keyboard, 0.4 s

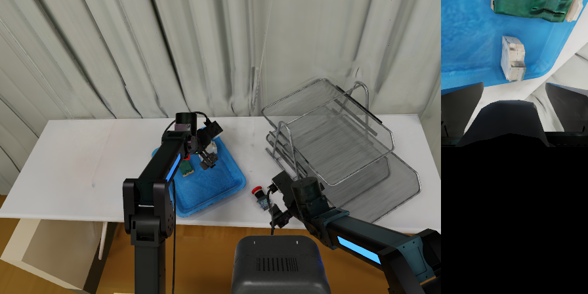R 75 831 416, -28 72 64, -85 13 -52, 67. L -181 845 635, 9 84 54, -58 -39 71, 78. Camera 956, -11 80 60, 99 14 0

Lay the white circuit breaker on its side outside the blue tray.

R> a30 f22 w21 k4 j2 L> a7 f1 w8 i1 e3 j1
